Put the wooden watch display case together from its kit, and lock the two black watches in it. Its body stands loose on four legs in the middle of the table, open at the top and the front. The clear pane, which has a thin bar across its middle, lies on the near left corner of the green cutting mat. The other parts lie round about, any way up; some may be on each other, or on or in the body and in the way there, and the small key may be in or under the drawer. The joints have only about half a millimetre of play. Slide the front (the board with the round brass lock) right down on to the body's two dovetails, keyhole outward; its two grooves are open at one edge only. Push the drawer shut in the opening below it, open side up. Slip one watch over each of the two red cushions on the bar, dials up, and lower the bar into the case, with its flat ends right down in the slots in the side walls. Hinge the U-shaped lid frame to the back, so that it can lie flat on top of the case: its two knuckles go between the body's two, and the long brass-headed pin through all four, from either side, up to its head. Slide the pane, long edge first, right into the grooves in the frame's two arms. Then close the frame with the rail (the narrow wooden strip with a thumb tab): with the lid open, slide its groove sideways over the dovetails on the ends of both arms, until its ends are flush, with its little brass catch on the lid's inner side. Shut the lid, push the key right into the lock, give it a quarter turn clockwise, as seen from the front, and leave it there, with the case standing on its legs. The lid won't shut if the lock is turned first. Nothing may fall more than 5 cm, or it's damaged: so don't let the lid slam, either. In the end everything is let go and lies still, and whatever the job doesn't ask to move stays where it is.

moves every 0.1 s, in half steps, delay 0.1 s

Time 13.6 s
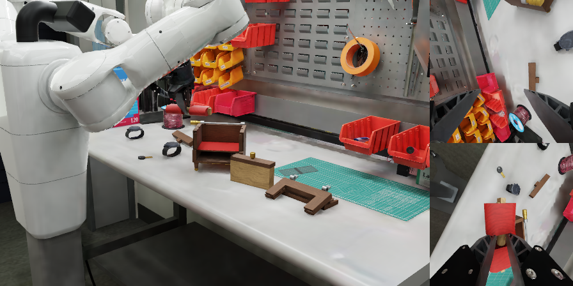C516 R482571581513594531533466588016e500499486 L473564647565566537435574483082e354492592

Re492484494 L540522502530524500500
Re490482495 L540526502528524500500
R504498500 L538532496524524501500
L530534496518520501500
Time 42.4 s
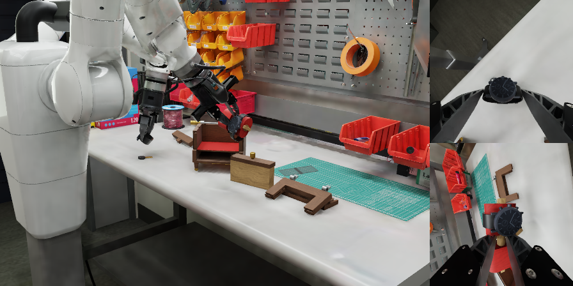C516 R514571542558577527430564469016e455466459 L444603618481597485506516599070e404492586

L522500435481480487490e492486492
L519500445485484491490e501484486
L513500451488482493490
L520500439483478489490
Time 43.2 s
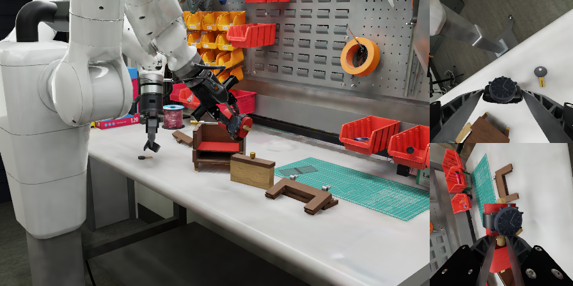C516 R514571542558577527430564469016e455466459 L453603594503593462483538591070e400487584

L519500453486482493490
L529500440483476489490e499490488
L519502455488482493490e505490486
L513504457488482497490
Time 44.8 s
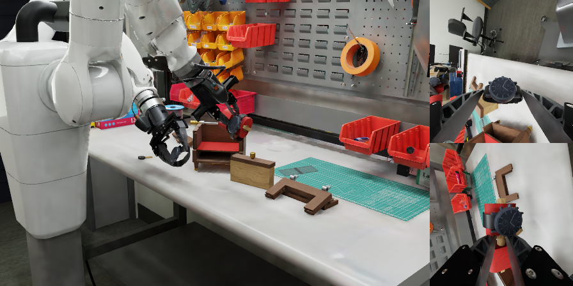C516 R514571542558577527430564469016e455466459 L479598557550564441445576536070e400485582

L549452483470480494490
L534468494482486495490
L532466500484488495490
L542450504476484493490
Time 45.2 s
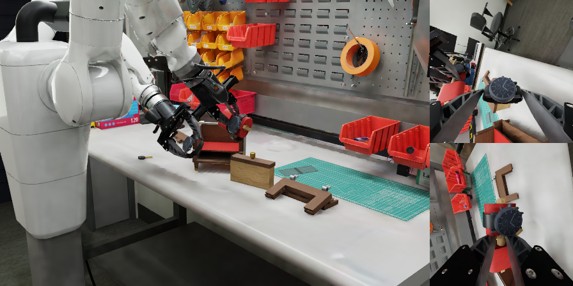C516 R514571542558577527430564469016e455466459 L487590555560551438445582515070e399487584

L536456504480488493490e485512521
L531458508482488493490e479514525
L537446514477486491490
L533452512480488493490
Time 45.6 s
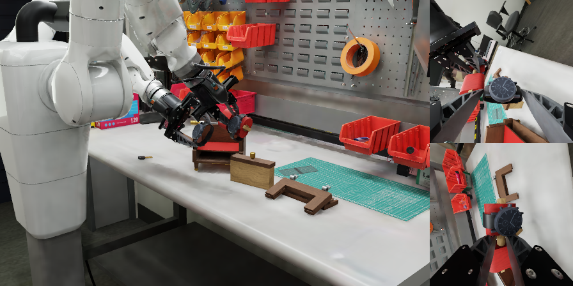C516 R514571542558577527430564469016e455466459 L494580556568539438448585497070e397489587

L527464520486490493490
L522470527488492495490e481518525
L518474529490494497490e480520527
L515478521492496496490
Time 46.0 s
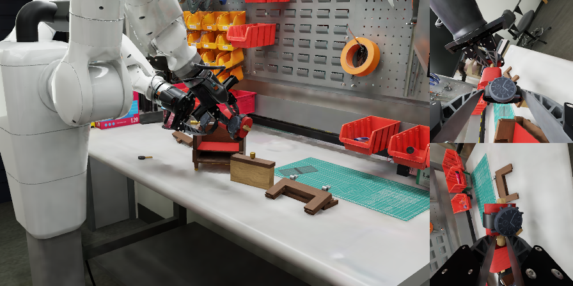C516 R514571542558577527430564469016e455466459 L499573560573530439452586485070e395491590

L513482517494496496490
L511486515494496496490
L507490510e485516517
L510496501e487516517
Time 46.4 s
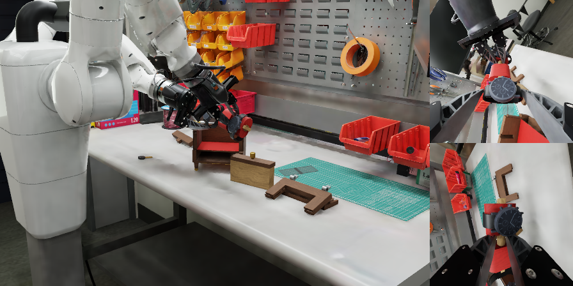C516 R514571542558577527430564469016e455466459 L501570563575526439454586480070e393493593

L514496495
L516496493
L516500493
L512500495e495512510
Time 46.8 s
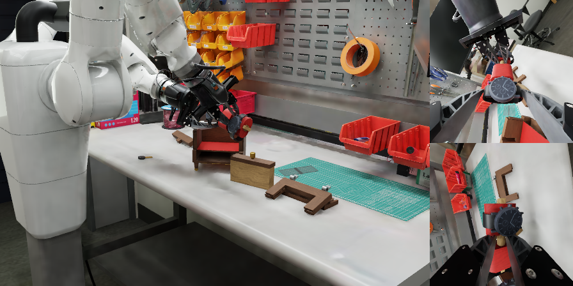C516 R514571542558577527430564469016e455466459 L503570562575525439454587479070e392494594

L506500500e489512513
L504496504
hold
hold
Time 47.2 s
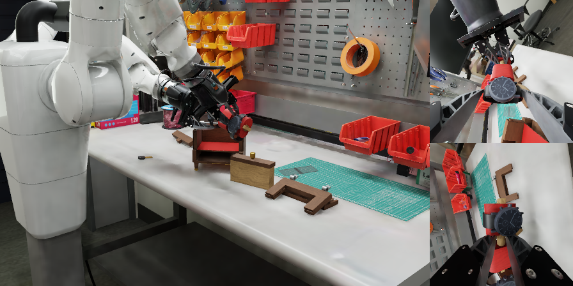C516 R514571542558577527430564469016e455466459 L504570562575525439454587480070e392496595

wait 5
L500498494500498498490
L501498488502496498490
L499498484
L501498484e492506506
L505500484e494508508
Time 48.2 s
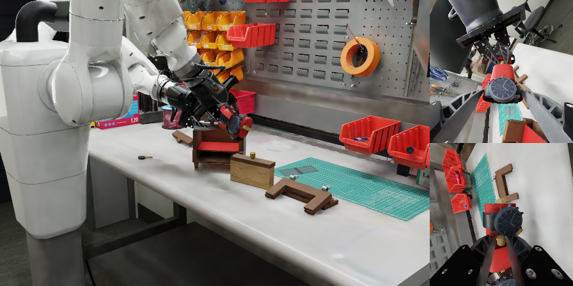C516 R514571542558577527430564469016e455466459 L505570561577525441456587480070e391495595

L505498486
L503498486
L503502484
L503502484
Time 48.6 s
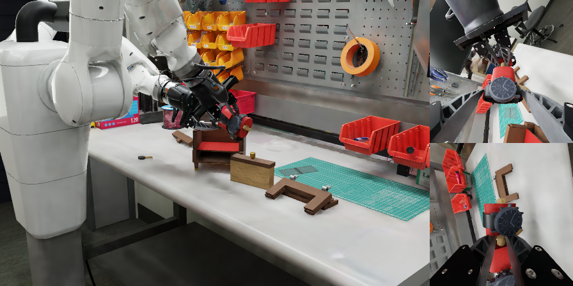C516 R514571542558577527430564469016e455466459 L506569558577525441456587479070e391496596

L505500486
L505500486
L505500486
L505500484
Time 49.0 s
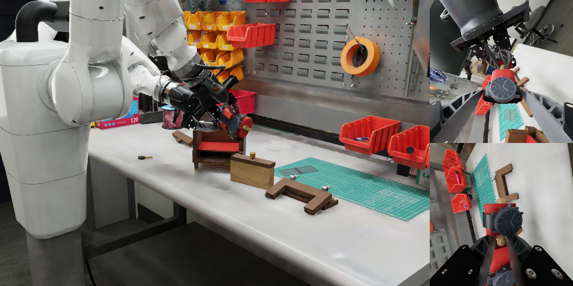C516 R514571542558577527430564469016e455466459 L507569556577525441456587479070e392496596

L505502484e502506504
L503502484e502508504
L503500486
L505500486
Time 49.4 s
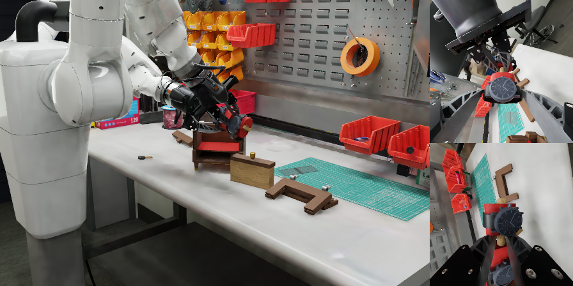C516 R514571542558577527430564469016e455466459 L508570554577525441456587479070e392496596

L505502486
L503502484
L503504484
L503504486
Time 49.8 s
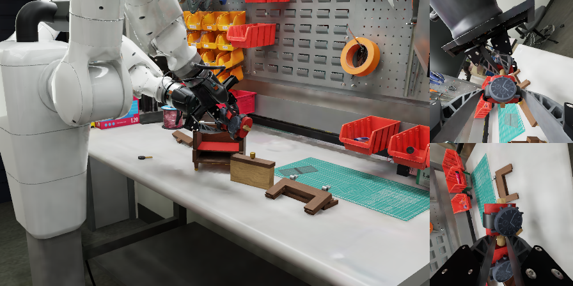C516 R514571542558577527430564469016e455466459 L509570551577525441456587479070e394496595

L503504486
L503504484
L503506486
L500504492
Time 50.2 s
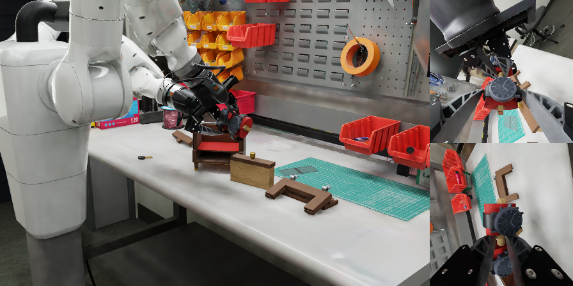C516 R514571542558577527430564469016e455466459 L510570549577525441456587479070e395497595

L500502496
hold
hold
L500500498500500498514
L500500498500500498514
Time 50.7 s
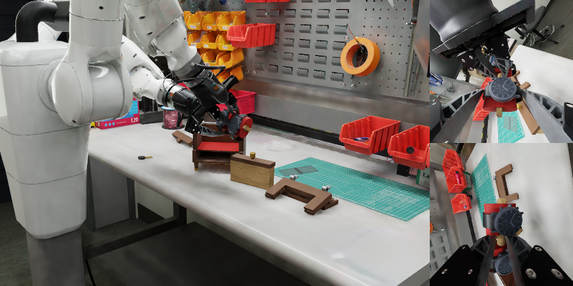C516 R514571542558577527430564469016e455466459 L510571548577525441456587479070e395497595

L498502498500500500512
hold
hold
hold
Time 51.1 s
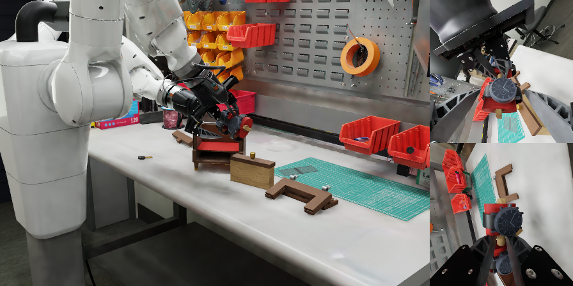C516 R514571542558577527430564469016e455466459 L510571548577525441456587479082e395497595

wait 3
L485494513
L471490524
L468490528
L481496515
L485496511
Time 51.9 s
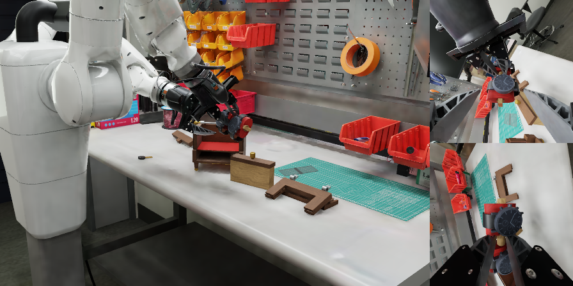C516 R514571542558577527430564469016e455466459 L505569552577524441457588479082e390496596

L483496511
L483496513
L485496511
L486496509
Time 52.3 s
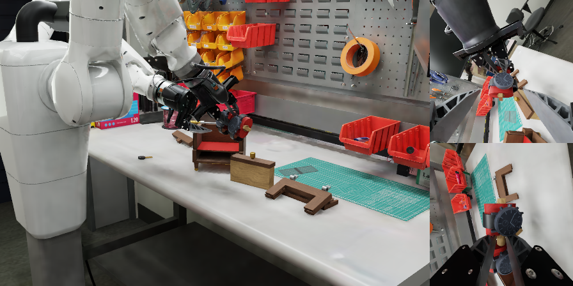C516 R514571542558577527430564469016e455466459 L502568554577524441457588479082e387495596

L488498509
L486498509
L488498507
L494498504
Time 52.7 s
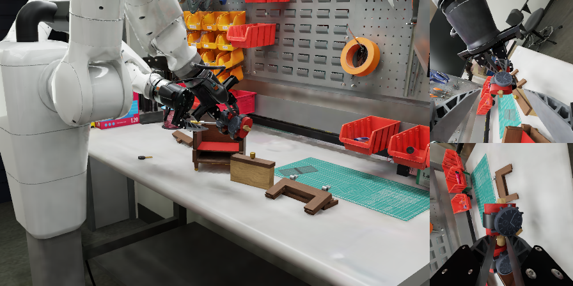C516 R514571542558577527430564469016e455466459 L500567556577524441457588479082e384495597

hold
Le494506506
Le494506506
hold
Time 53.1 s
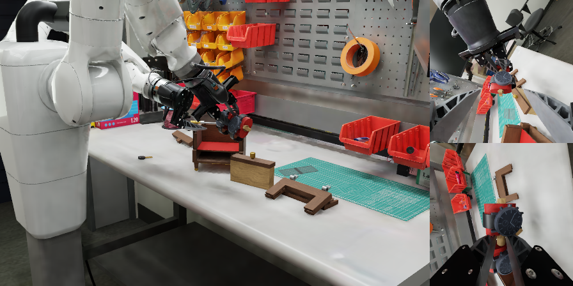C516 R514571542558577527430564469016e455466459 L499567556577525441456588479082e383495597

hold
hold
R504490502504512508490 L483500525492492508500
R508480502511524517490 L469498552487482519500
R510482503509516510490 L476498539493486514500
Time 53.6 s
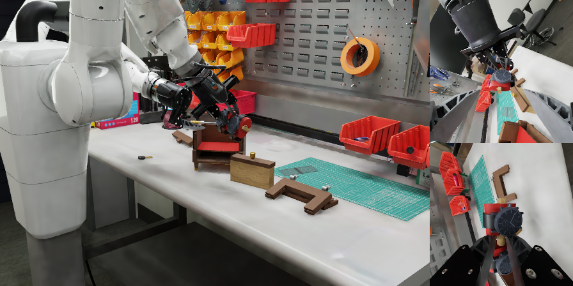C516 R514570542556579525426562474016e455466459 L497567559578526443453585474082e381494597

R510486499509518512490 L476496537493486512500
R508488496511526517490 L467496552485480519500e449488493
R510488499509518512490 L476496539491486513500e458498498
R506496494505516514490 L478494539491488513500
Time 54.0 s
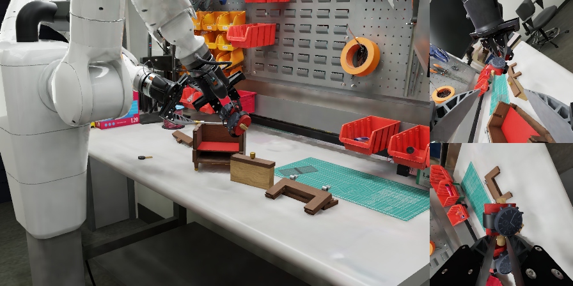C516 R515567542552582523417555489016e456466459 L492567569581531451448577462082e373491595

R499502488505524520490e487496513 L469498552485482521500
R502500494505518514490e479494515 L476496539493486512500
R502504492503516514490 L476496539493486512500e459498492
R495512488503524522490 L467498552487480519500e453498491
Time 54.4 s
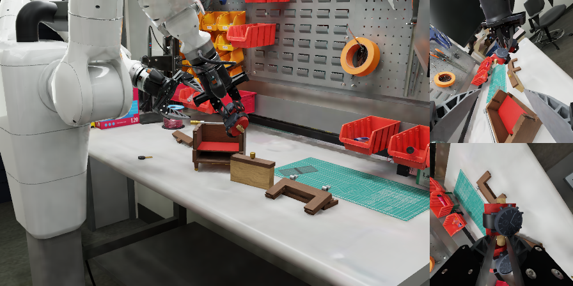C516 R515568541545587520411546502016e454466460 L487567577582537457444567451082e367488592

R497510490503518514490 L478494539491486511500
R494514492503516514490e489496521 L478494539491486513500
R483522489501522524490e490498527 L467496554485480521500
R493514490501516516490 L476494541493486512500
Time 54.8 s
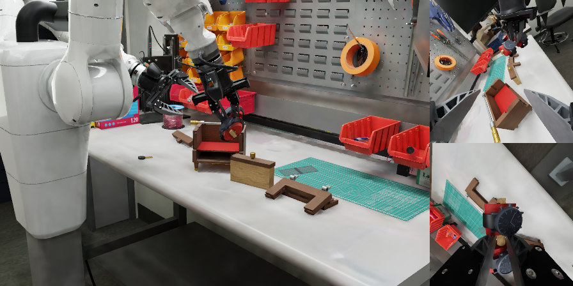C516 R512571539535592516407533516016e454466463 L482566586582543463443555439082e361487590

R492514496503516514490 L478494541493488512500
R482522499505522522490 L467498554487482519500
R490516497501514516490 L479494543493486512500e476502493
R490516503503516516490e494500528 L478494541491486513500e476504495
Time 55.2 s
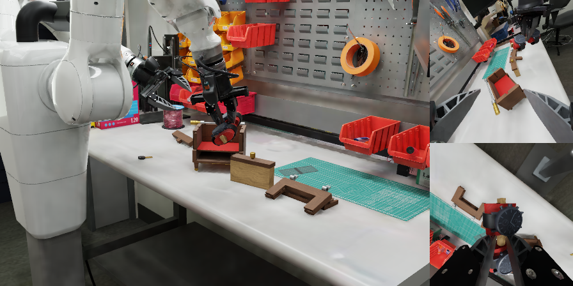C516 R509574538525596515406520528016e454466466 L476566595581550469445544429082e357485587

R483520511507524522490e492500537 L469494552485480519500
R492514504503516514490 L478494541493486510500
R494514508505516514490 L478496541493486512500
R487520519509526517490 L467498552487480519500
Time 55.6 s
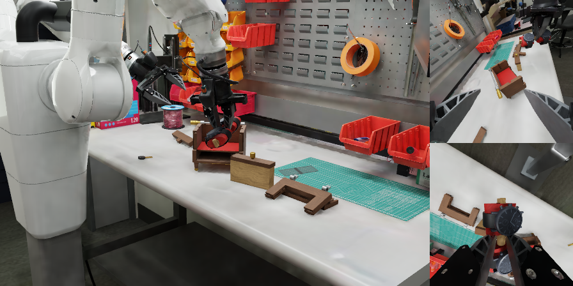C516 R506577541514598516409506542016e454466472 L471566604578557473450531419082e354485586

R493516512505518512490e494502530 L478494541493486512500
R499520512502520508490 L478494541491486513500
R497528522507530510490 L469496552485482519500e498502502
R499522512502520506490 L478496541493486512500e496504504
